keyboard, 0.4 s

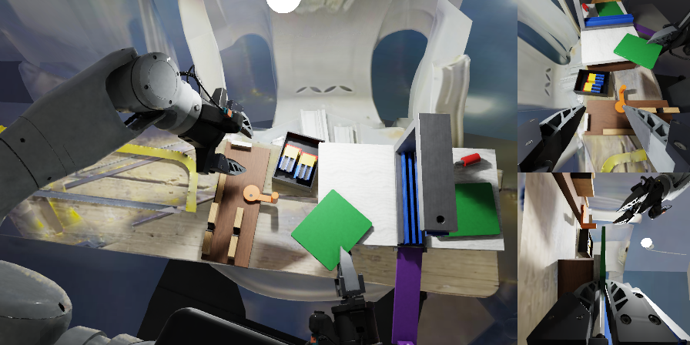R 154 912 130, -13 0 99, 0 -100 0, 6. L -26 866 302, 56 82 -11, -19 0 -98, 60. Camera 992, 0 96 29, 100 0 0

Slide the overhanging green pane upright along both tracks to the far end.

R> d1 r25 s24 j1 x6 L> x1
